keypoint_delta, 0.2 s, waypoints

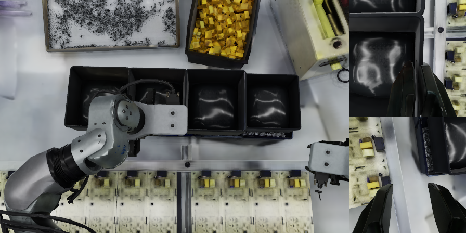R 263 736 102, -46 86 22, 18 -16 97, 36. L -38 694 153, 39 92 6, -3 8 -100, 3. Camera 886, -1 97 25, 100 1 0

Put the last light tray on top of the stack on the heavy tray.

R503500498497500495501500504 L627507516497501510496501501
